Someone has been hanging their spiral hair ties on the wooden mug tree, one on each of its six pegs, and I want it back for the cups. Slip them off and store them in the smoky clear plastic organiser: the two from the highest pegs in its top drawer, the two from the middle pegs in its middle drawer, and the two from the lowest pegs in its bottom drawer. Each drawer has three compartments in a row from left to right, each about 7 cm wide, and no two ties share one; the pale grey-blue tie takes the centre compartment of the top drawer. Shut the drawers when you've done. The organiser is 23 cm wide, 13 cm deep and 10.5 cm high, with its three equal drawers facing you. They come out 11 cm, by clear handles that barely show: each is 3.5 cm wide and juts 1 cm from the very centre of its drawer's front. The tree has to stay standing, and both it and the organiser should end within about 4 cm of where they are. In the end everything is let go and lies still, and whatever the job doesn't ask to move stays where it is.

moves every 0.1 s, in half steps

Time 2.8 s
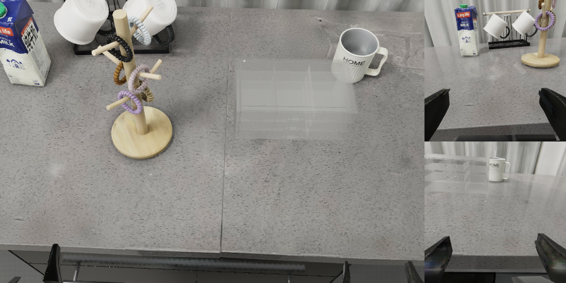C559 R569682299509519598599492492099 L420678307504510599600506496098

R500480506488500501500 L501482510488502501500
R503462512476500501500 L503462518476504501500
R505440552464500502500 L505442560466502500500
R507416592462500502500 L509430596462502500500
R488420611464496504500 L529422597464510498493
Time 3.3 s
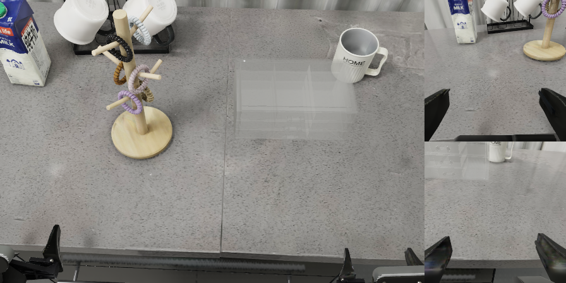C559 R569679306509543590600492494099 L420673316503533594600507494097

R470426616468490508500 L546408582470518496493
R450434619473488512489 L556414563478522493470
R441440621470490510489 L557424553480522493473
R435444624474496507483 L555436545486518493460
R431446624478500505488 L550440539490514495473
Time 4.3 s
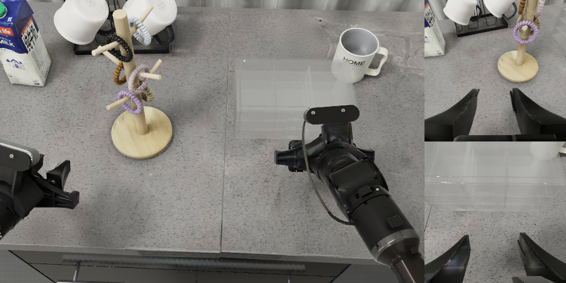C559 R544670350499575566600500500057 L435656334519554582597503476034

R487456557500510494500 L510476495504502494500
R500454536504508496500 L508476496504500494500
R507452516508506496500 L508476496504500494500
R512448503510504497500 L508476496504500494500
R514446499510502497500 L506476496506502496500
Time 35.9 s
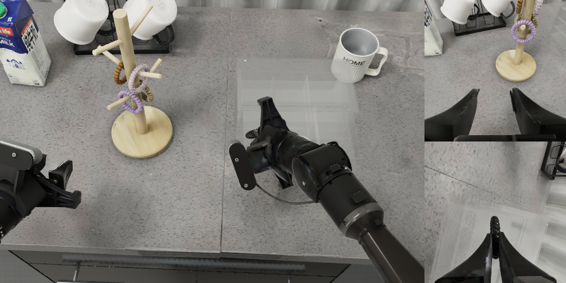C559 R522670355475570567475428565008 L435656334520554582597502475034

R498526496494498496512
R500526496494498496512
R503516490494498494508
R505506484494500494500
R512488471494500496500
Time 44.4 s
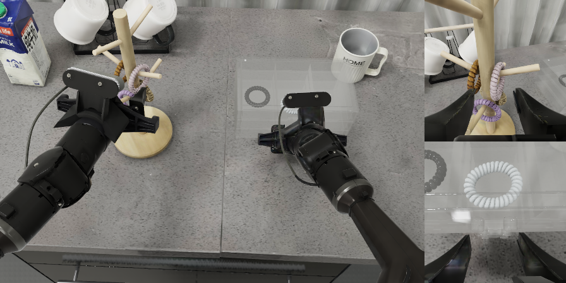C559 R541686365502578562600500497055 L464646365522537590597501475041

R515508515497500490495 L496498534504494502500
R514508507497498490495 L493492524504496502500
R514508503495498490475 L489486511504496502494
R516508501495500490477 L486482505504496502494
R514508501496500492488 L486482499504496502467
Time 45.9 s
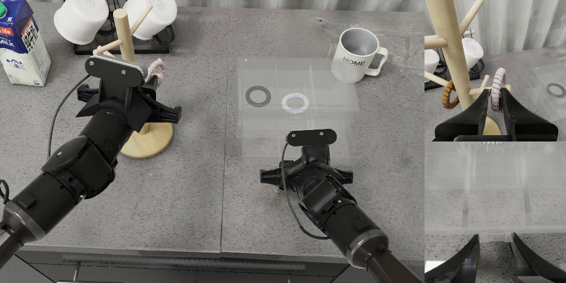C559 R541686345502578563600499498035 L474640364523536590597501475009

R521520449491502484490 L534454464504492506500
R520518467493502484514 L532466464507506524500
R521518479493502484500 L530482466508520544500
R521518487493502484512 L532502464512534565500
R521520489491502484500 L536516462512542575500
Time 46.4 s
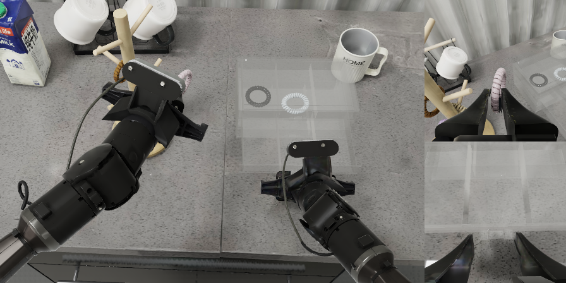C559 R541685341502578563600499497049 L485638358529539587590521461009

R521512479491502484500 L538526458512546579500
R520506467491502484500 L538528458512548579500
R537470474497502488500 L536530458514550577500
R551440487501502490500 L536532458514552575500
R577418516508504492500 L534534456514554573500
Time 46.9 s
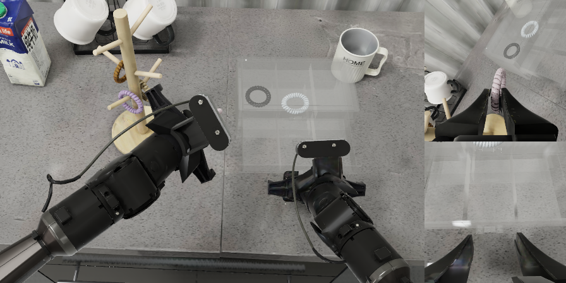C559 R544677339502575566600501497050 L496647350537552577547561436009

R592410541512504491500 L532536456514554573500
R601416561513506489500 L528534458514554569500
R604422568513506489500 L524534463514554565500
R600428571516504491505 L516528469513548557500
R596434569516504491505 L511522475511544549500
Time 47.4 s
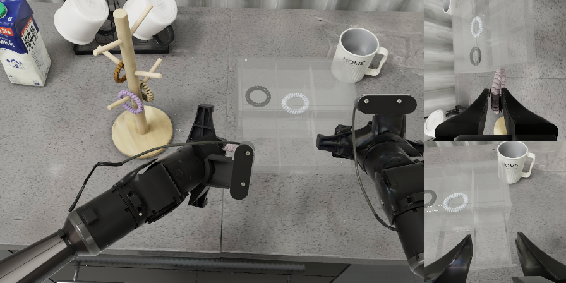C559 R563656351506565576600501491053 L503658343538565566490574433009

R583444562514504493500 L505516482510536542500
R573450556514504493500 L501510488510530536500
R561462547512502495500 L497500490507518522500
R552468541510502495500 L492492492505508512500
R534486530506500496500 L490484493
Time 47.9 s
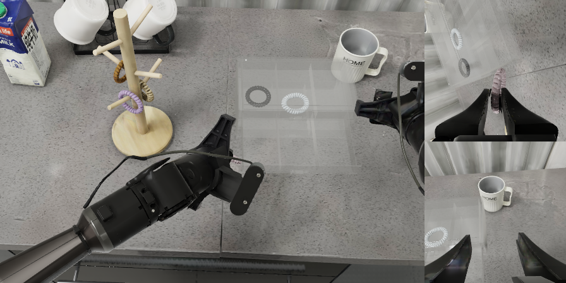C559 R576644359509556582599501489054 L505662341537570562466572439009

R519498521 L490482493
R509508516 L490482493
R507510512 L490482493
R507512512 L490482493
R507512512 L490482493
R507512512 L490484495
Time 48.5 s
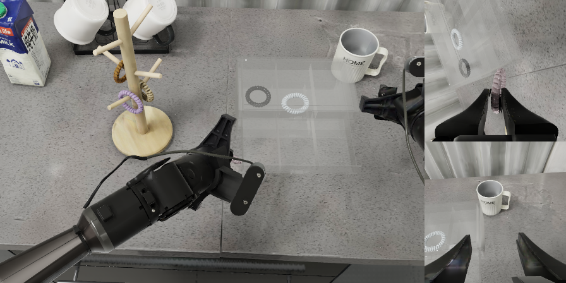C559 R577643360509555583599500490054 L505662341536570561466571439009

R505512512 L490484495
R505512512 L490484495
R505512512 L490482495
R507512512 L490482495
R505512512 L492482494
R505512512 L492482496
R507512512 L519476515504502498500
R507512512 L546470536506502498500
R505512512 L567476552506502498500
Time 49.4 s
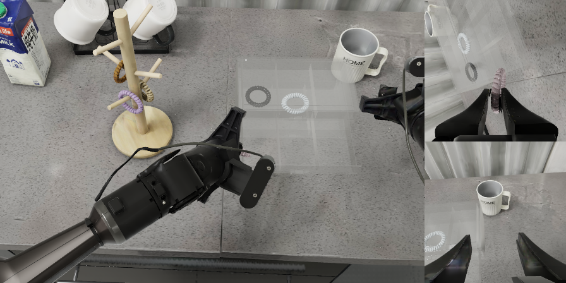C559 R577643360509555583599500490054 L511660345538569562466573441009

R505512512 L573486560
R505512512 L551500549504500500500
R505512512 L526504535
R505512512 L508506528504498498500
R505508510 L506502532506498496500
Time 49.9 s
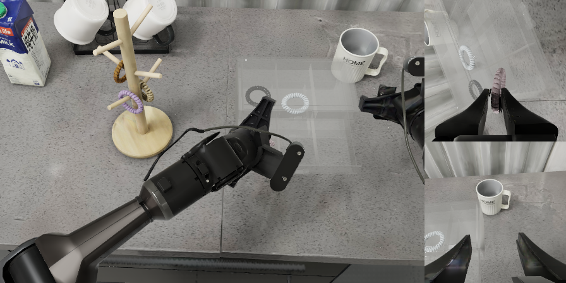C559 R577645361509556583599500489054 L521667354536570561463571440009

R504504506 L502510528508498494500
L501520522508498494500
L497514512506498494500
L492506508506498496500
L490488505506498496500
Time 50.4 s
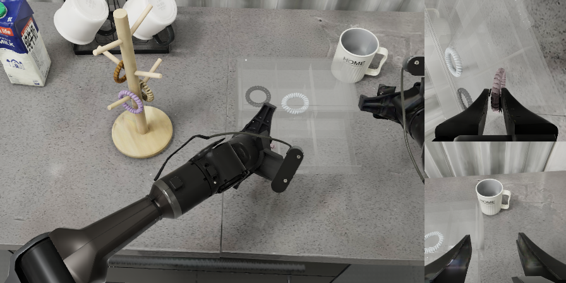C559 R577645362509556582599500489054 L523676357537570562464572440009

L488474505506498496500
L488470503506498496512
L488470503506498496512
L484460495506498496508
L479450489506498496500
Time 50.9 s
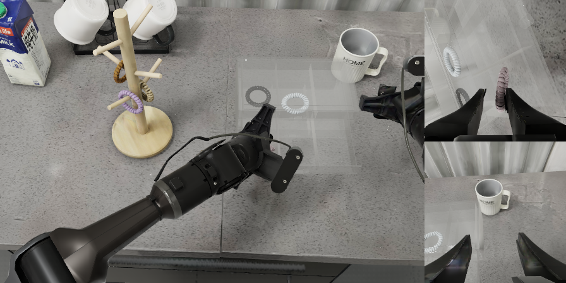C559 R577645362509556582599500490054 L523676357537569562464572441019

L473436473506498496500
L468422460504498496500
L444408463493492478500
L426402468480484459500
L395404480471474442500
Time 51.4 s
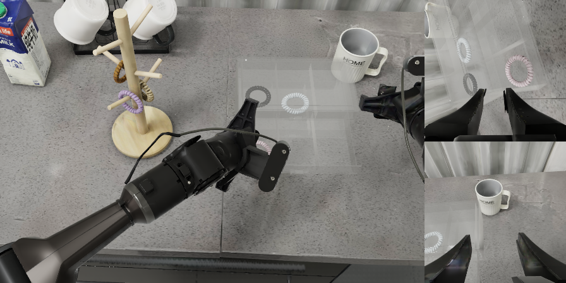C559 R577645362509556583599500489054 L515665351541569560476571434019

L374406495468468434500
L362414500470464432506
L360420500472462431506
L362428496474460431506
L361432494474458431500
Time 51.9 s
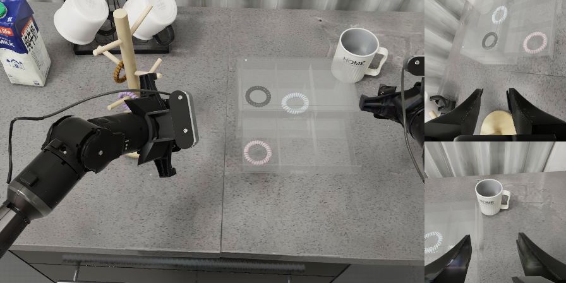C559 R577645362509556583599500489054 L485652353552562559525555420027

L363440491476456429505
L365446491476454427500
L380456495478456427506
L392462498480460429500
L420472500482468435500
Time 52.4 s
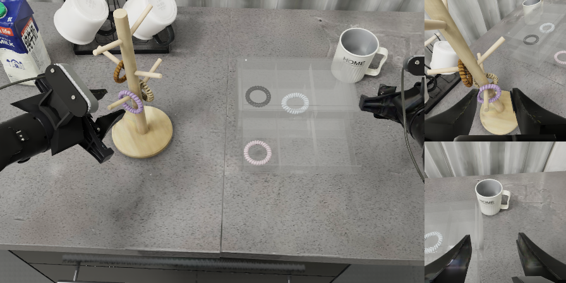C559 R577645362509556583599500489054 L456642355553546571569525432034

L442478503485474439500
L471490512487482447500
L489500517487486451500
L503502512490494464500
L506502506493498474500
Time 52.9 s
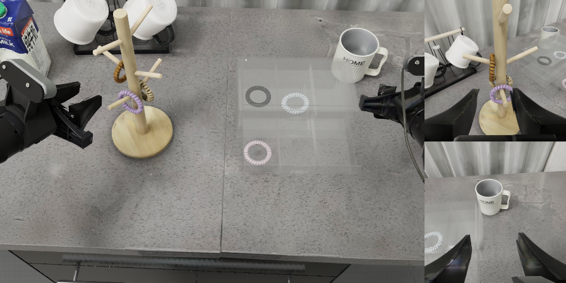C559 R577645362509556583599500489054 L449640358553536577582503442034

L510502499493502482500
L512502495495504484500
L512502495495504486500
L512502495495504486500
L512502495493504486500
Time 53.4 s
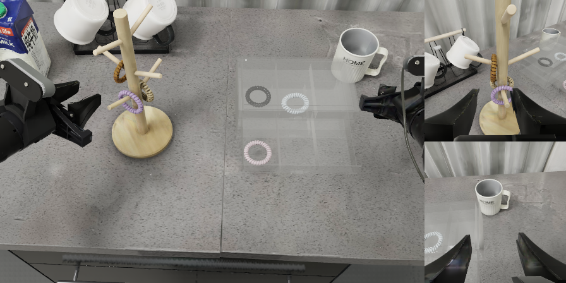C559 R577645362509556583599500489054 L448640358553535577582503442034

L514502495493504486500
L514502495493504484500
L514502495493504486500
L514502495493504486500
L514502495493504486500
L514502493493504486500
L525504511495504486500
L536506530495504486500
L547512548495502486500
L553512555497502484500
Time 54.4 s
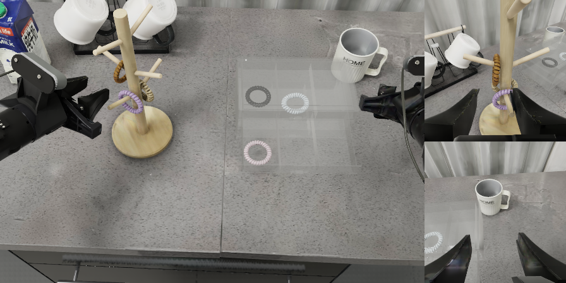C559 R577645362509556583599500489054 L451644364552537577582501443034

L551510549497502484500
L546506542497502486500
L537496524497504486500
L531490512499504486500
L524486501499504486495
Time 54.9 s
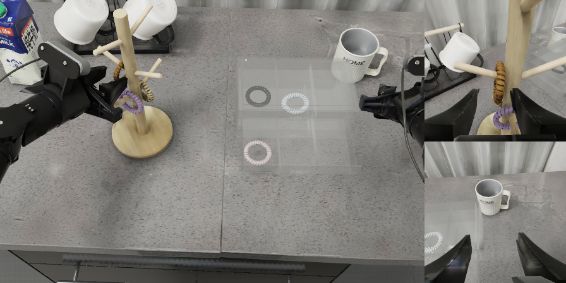C559 R577645362509556583599500489054 L456648373552537577583500445033

L520484495499504488495
L518482491499506488473
L517482489499506488475
L517482489499506488488
L517482489497506488500
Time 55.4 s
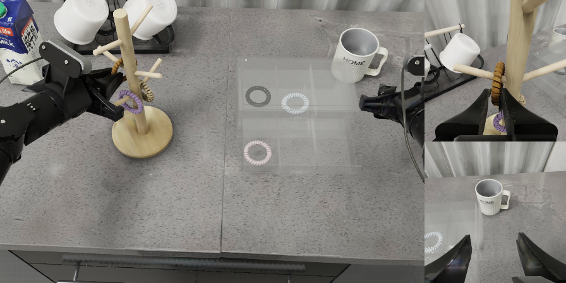C559 R577645362509556583599500489054 L457648373551537578583500445008

L510470491497506488500
L504458492497504488500
L494454496497506488500
L484458501497506488500
L476458505497508488500
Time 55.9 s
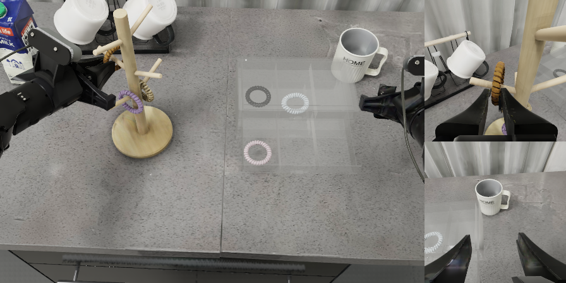C559 R577645362509556583599500489054 L453642376551536578584500446008

L472458508497508488500
L468452510497508488500
L466450510499508488500
L457448474489496483500
L448448437479484477500
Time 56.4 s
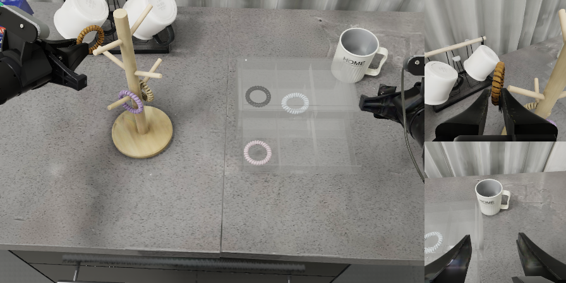C559 R577645362509556583599500489054 L442637379549537579585497448008

L484464393462480468500
L525478362452480463500
L571506360446486457500
L597528367442488457500
L619540401443490455500
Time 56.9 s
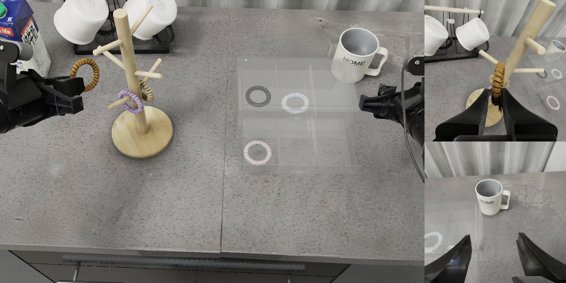C559 R577645362509556583599500489054 L448635356546552572589468466008

L632544429443488455500
L642544454446486457500
L647540470448484459500
L647536482452482461500
L647530486456480462500
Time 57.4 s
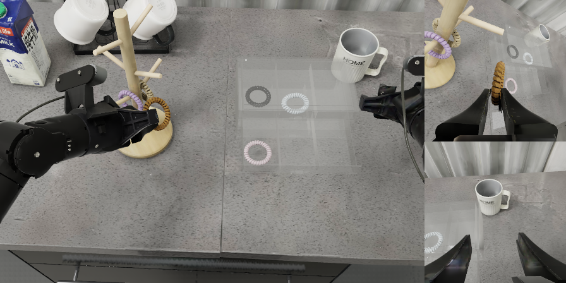C559 R577645362509556583599500489054 L477645346553564556580441491008

L647526486460478462500
L645524484460476464500
L637524485464474466500
L629522483466474468500
L609520486470474472500
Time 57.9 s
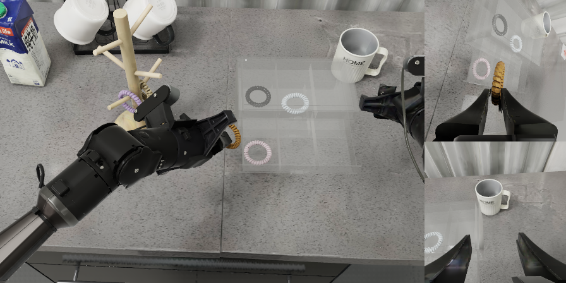C559 R577645362509556583599500489054 L505654343556568547567430522008

L594516491475476475500
L570514496479476479500
L556512499483478481500
L532500500491484486500
L514486501497492490500
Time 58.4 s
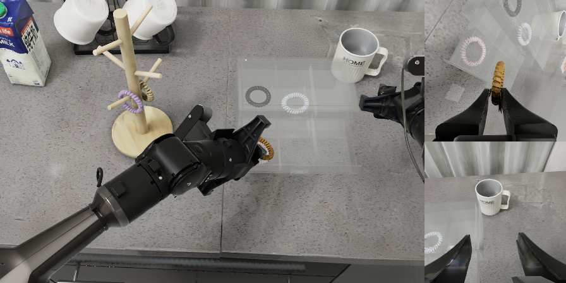C559 R577645362509556583599500489054 L518662342554571545556429543008

L502474500504498492500
L500470498506500494500
L498472498506500494500
L498472498506500494500
L498472498506500494500
L498472498506500494500
L498472498506500494500
L498472498504500494500
L498472498504500494500
L498472498506500494500
L498474496506500496500
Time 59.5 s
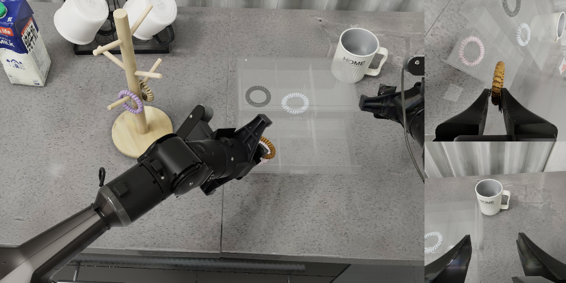C559 R577645362509556583599500489054 L519662342555570545555429543008

L496474498504500496500
L498476496504500496500
L498476496504500496500
L496476496504500496500
L496476496504500496500
L496476496504500496500
L496476496504500496500
L496476496504500496500
L496476496504500496500
L496478496
L498482496
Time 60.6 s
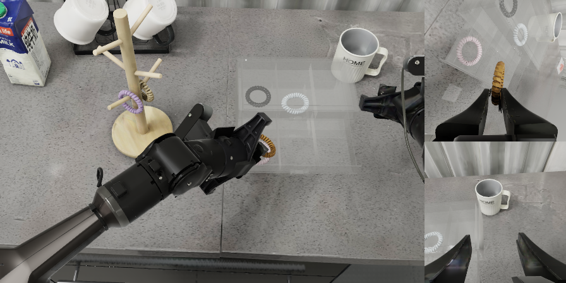C559 R577645362509556583599500489054 L518660342555569546555428543008

L498488498
L500492498
L500494498
L500494498
L500494498
L500494498
L500494498
L500494498
hold
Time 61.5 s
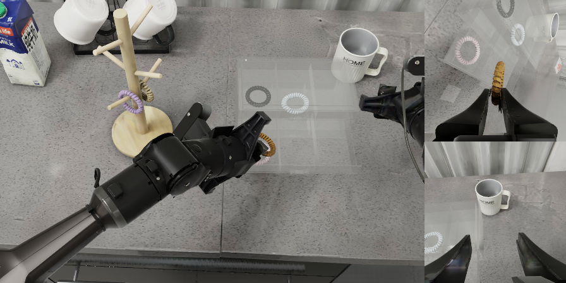C559 R577645362509556583599500489054 L518659342556569547554427542008

hold
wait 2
L535506516498502500500
L568510534
L591520545494502502500
L594536543492500504500
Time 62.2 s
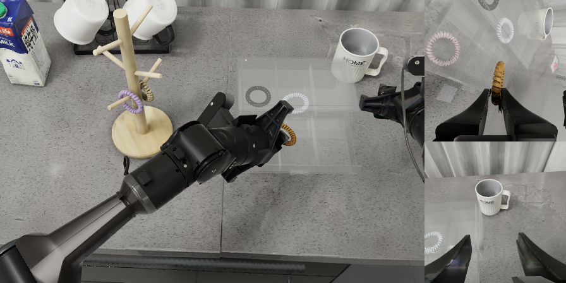C559 R577645362509556583599500489054 L530659348557568546553426541008

L568540532494500504500
L541536524498500502500
L525530521
L523524521
L519532519
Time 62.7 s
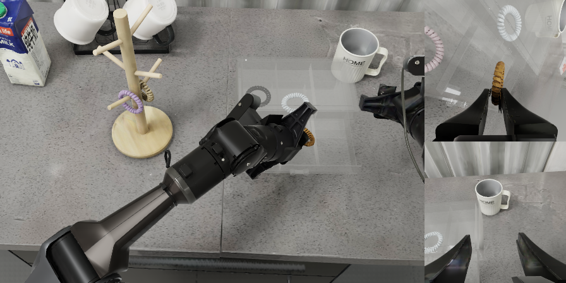C559 R577645362509556583599500489054 L539670353556570544555429543008

L513544513
L506534508
L502524504
L498506502
L498494500
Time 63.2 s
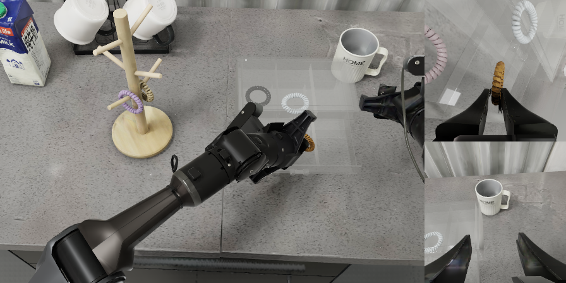C559 R577645362509556583599500489054 L540677354556570545555428543008

L498492500500498498512
L496490500500498498512
L492480494502500498508
L487472491
R473514485492498500500 L475458481
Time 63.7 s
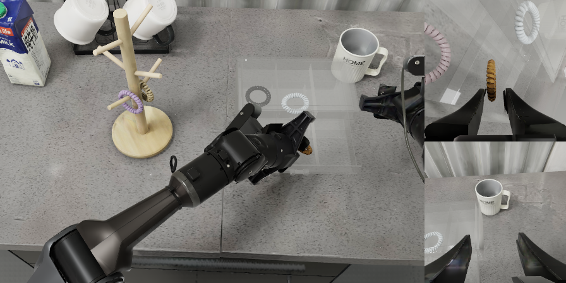C559 R577645362509556582599500490054 L539676353556570545555429544019

R446528473486496501500 L464444472502500498500
R416548461478494501500 L438442463508508506500
R401560449472494502500 L416448459515514511500
R393566444472494500500 L389474450519520519500
R393568440470496498500 L371498447521522523500
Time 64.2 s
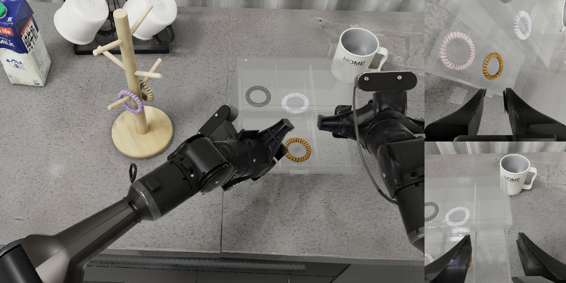C559 R559654355504566575600500495054 L524668344555571545563430534019

R399570441472498496500 L359522446519522525511
R409572443473500491500 L357534444519522525511
R425566450477502489500 L359542442519522525513
R440564459479504487500 L363548441519520523508
R459556478483506487500 L365552439519518523512
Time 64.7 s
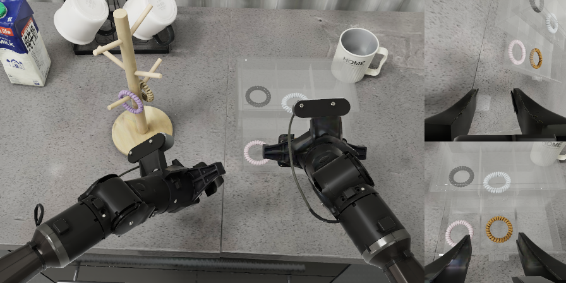C559 R538663347502575567600500498054 L494672331551572547577437513038

R471550492487506485500 L365556439519518523508
R492534496491506484500 L370558439519516525511
R506520496493506486500 L379560441519516523508
R518510493495506486500 L397558448515512521508
R520508491495504486500 L411556455513510519505
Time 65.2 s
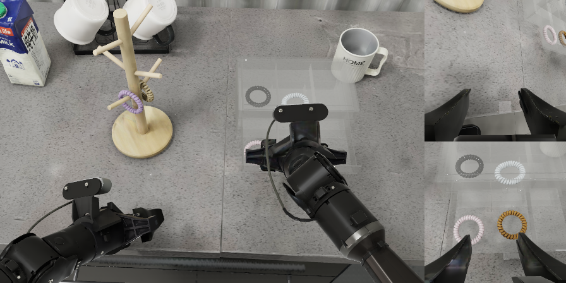C559 R533668347504576565600498497054 L468678318547570554585447494053

R520508491495504486500 L428552464509506518500
R520508491495504486500 L440550469507506516500
R520508491495504486500 L465542482501504512500
R522508491495504486500 L484534493494502508500
R522510491495504486500 L496530502492498504500
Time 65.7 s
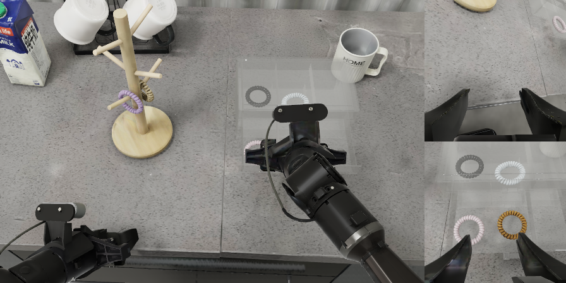C559 R533668347504576565600498497054 L459681312546567558587453486055

R522510491495504486500 L500530504490498505500
R522508491495504486500 L500530504488498505500
R520510491495504486500 L500530504488498505500
R520510491493504486500 L500530504488498505500
R522510491493504486500 L502530502488498505500
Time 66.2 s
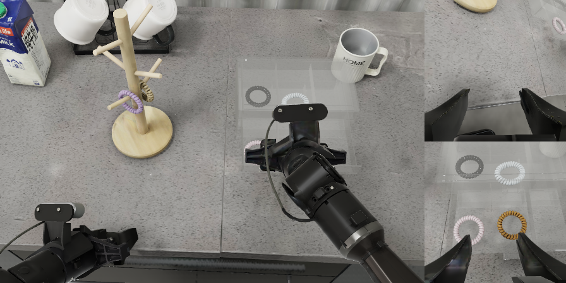C559 R533668347504576565600498496054 L459681312546567558587452486055

R522510491495504486500 L502530502488498505500
R521510489495504488500 L502530504490498505500
R520510491495504488500 L500530504490498507500
R520510491495502486500 L500530504490500507500
R521510489495502486500 L500530502488500505500
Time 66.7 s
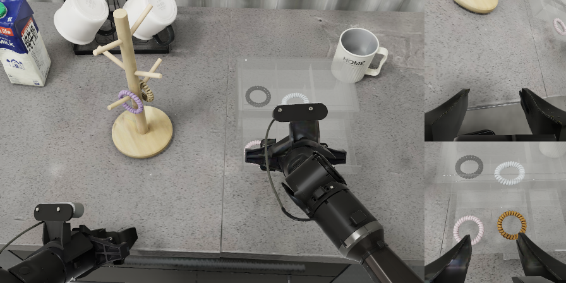C559 R533668347504576565600498496054 L459681313546567559587452487055

R522510491495504488500 L502530502488500505500
R520510491495504488500 L502530502488498505500
R520510491495504488500 L500532502488498505500
R521510489495504486500 L500532504488498505500
R521510489495504486500 L500532502488498507500
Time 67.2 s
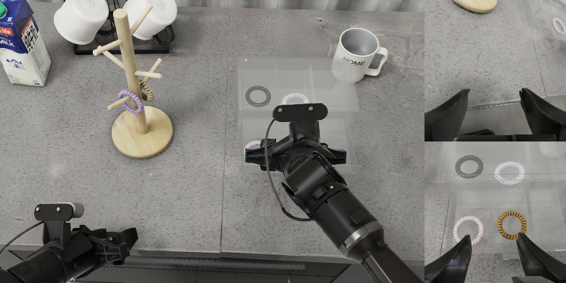C559 R533668347504576565600498496054 L459681313546567558587452486055

R520510491495502488500 L502532502488498507500
R520510491495502486500 L500532504488498507500
R521510489495502486500 L502530502488500505500
R521510489495504488500 L502530502488500505500
R522510491495504488500 L502532502488500505500
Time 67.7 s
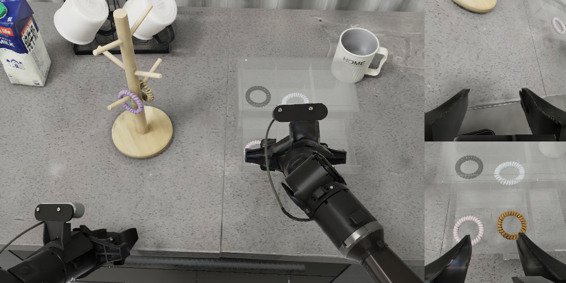C559 R533668347504576565600498496054 L459681312546567558587452486055

R520510491495504488500 L500532502488498505500
R519510489495502486500 L500532502488498507500
R536538458493502488500 L500532504488498505500
R550564427489500489500 L500532504488498507500
R565590406489500491500 L500532502488498507500
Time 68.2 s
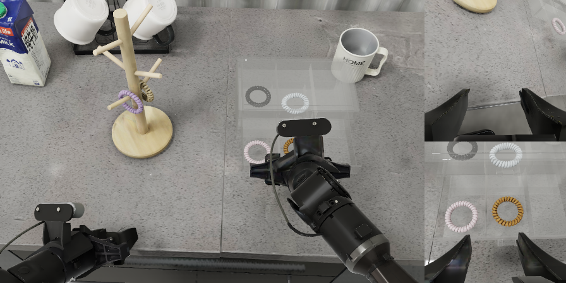C559 R536674341504578562600497497054 L459681313546567559587452486055

R571598406492500492500 L502532502488498505500
R556578453494502492500 L502532502488498505500
R536554498495502490500 L502532502488500505500
R521534527497502490500 L502532502488500505500
R518534535497500488500 L502530502488500505500
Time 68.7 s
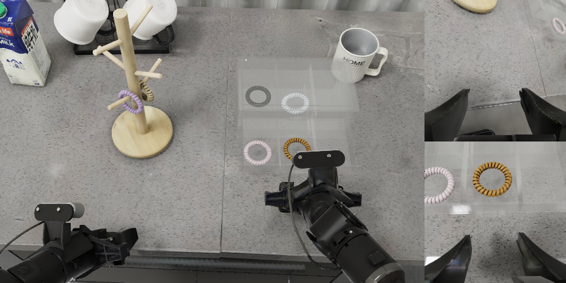C559 R542685336502579561600499497054 L459681312546567558587452486055

R518528539495502490500 L502532502488498505500
R516518541496502492500 L500532504488498507500
R515510555496502492500 L500532504488498507500
R514506565496500492500 L500532504488498507500
R512504577496500492500 L500530504488498505500
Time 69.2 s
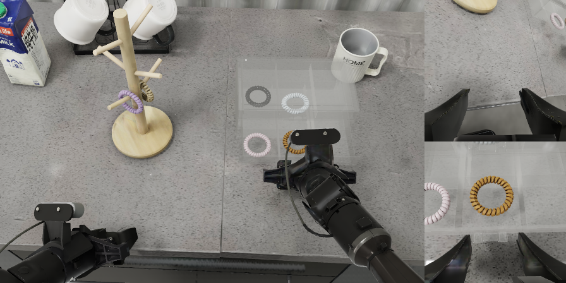C559 R542686348503579562600499496054 L459681313546567559587452486055

R510502582498498494500 L500532502488498505500
R510502576498500494500 L502532502488498505500
R512500565498500494500 L502532502488500505500
R513500547496500494500 L500532504488498507500
R512500531496500494500 L500532502488500507500
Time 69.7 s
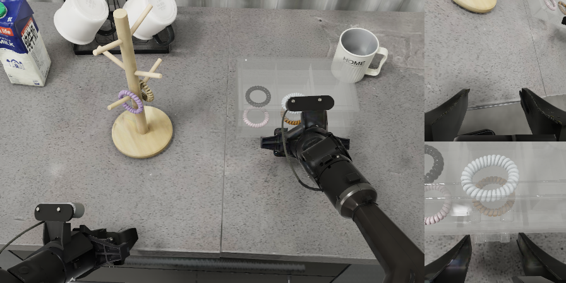C559 R542686364502578563600500497054 L459681312546567559587452486055

R513500513496500494500 L500532502488498505500
R512500503496500494500 L500532502488498505500
R514500495494502494500 L502532502488498505500
R514500491494502494500 L502532502488498505500
R513500475496502494500 L500532502488498507500
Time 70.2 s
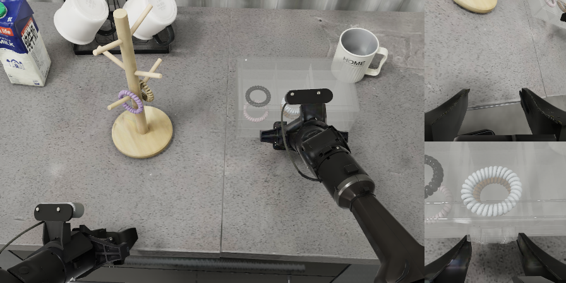C559 R542686367501578562600500498054 L459681313546567559587452487055

R512498461498500492500 L500532504488498507500
R511508451498500492500 L500532504488500507500
R507514450498500494500 L502532502488500505500
R504508464 L502532502488500505500
R505502476 L502532502488498505500
